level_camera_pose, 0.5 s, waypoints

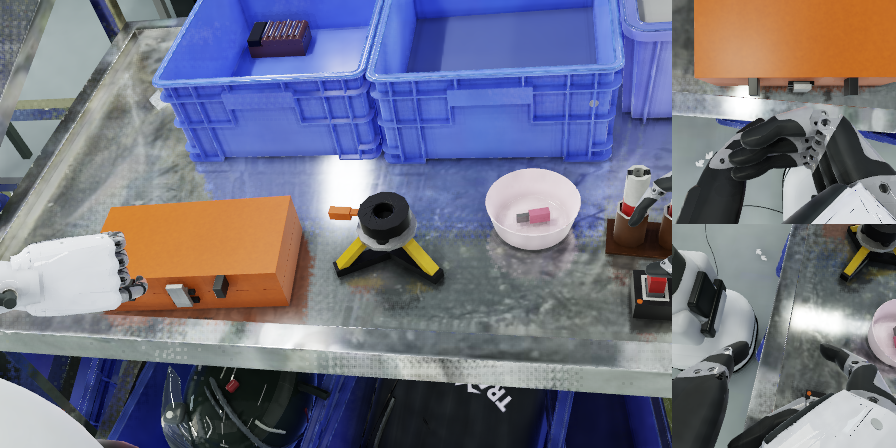R 191 544 430, -71 71 0, 0 0 100, 51, tips 14 91 191, 13 168 202, -3 112 149, -21 118 147, -39 122 154. L -366 583 499, 4 93 36, 99 0 -11, 32, tips 74 108 181, 67 165 186, 66 116 142, 83 113 134, 100 129 128. Camera 721, -14 72 67, 98 19 0
R548636358429571500500500600051t500500500i500500500m500500500r500500500l500500500 L409646375504593536599500489032t500500500i500500500m500500500r500500500l500500500

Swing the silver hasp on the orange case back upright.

done
